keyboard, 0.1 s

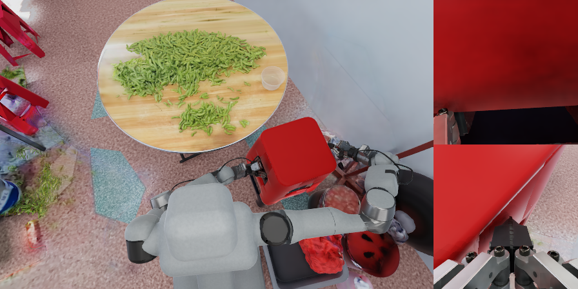R 572 1199 457, -48 68 56, 57 -24 78, 0. L 293 1339 381, 88 37 28, 30 0 -95, 70. Camera 1935, -1 93 36, 100 1 0

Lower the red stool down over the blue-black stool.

L> x1
